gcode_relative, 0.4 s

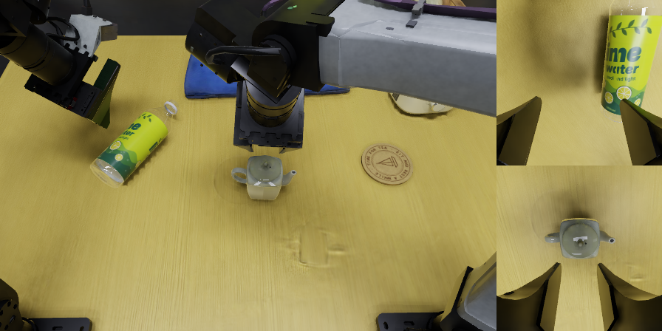R 255 -49 150, 49 -4 -87, -8 -100 0, 40. L 361 265 113, 36 -21 -91, -51 -86 0, 87. Camera -77 -10 569, 57 -2 -82, -2 -100 1

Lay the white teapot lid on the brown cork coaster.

T1 G91 G1 X0.0 Y0.0 Z0.0 A0.0 B0.0 C0.0 S39.3
T2 G91 G1 X-11.9 Y-20.7 Z-0.8 A0.0 B-0.2 C0.0 S87.0
